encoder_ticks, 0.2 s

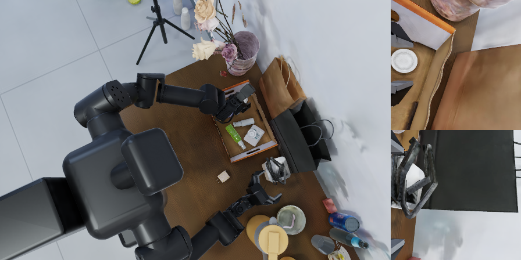R joints 20 -22 9 -106 -19 6 -6, 457 -232 164, 95 14 -26, 14 -99 0, 107. L joints -22 18 -42 -75 67 26 54, 527 152 45, 60 16 -79, 25 -97 -1, 51. Camera 183 -98 1488, 5 15 -99, 90 -43 -2
2275,1798,2155,842,1832,2112,1979,107,1794,2251,1570,1192,2809,2340,2667,51

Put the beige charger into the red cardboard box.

2275,1798,2155,842,1832,2112,1979,106,1810,2299,1574,1075,2842,2397,2701,52
